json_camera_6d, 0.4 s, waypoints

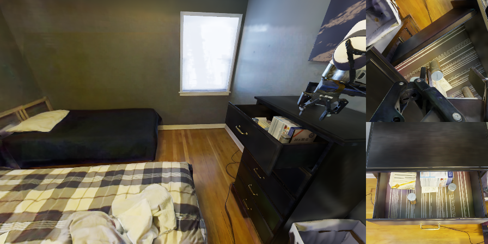R 563 -23 604, -3 82 57, -87 -30 39, 70. Camera 325, 2 -89 -46
{"arm": {"position": [0.563, -0.023, 0.604], "rotation": [-0.489, 0.485, -0.725, -0.871, -0.304, 0.385], "gripper": 0.070}}

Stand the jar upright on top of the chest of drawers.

{"arm": {"position": [0.582, -0.028, 0.671], "rotation": [-0.907, 0.207, -0.368, -0.422, -0.451, 0.786], "gripper": 0.070}}
